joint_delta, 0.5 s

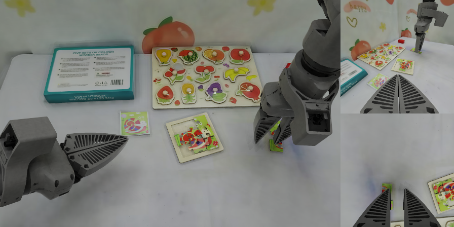R joints 22 -27 -142 -71 -9 44 38, 538 -197 37, 1 0 -100, 8 100 1, 34. L joints 95 34 -5 -117 -11 33 -56, 503 115 99, 47 -74 -48, -84 -54 0, 0. Camera 256 45 584, 54 -5 -84, -4 -100 3

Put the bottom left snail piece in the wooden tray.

R502485493495502495501499
